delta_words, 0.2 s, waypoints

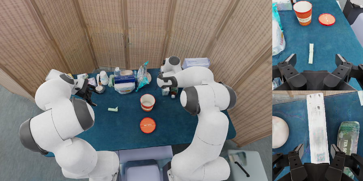R 239 1029 784, 2 94 33, 100 1 -9, 59. L -266 928 520, 67 74 -7, -10 0 -100, 85. Camera 1141, 0 84 54, 100 0 0

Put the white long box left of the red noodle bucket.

R right 1 down 4 away 15 ccw 2 open 1 L right 0 tipaway 0
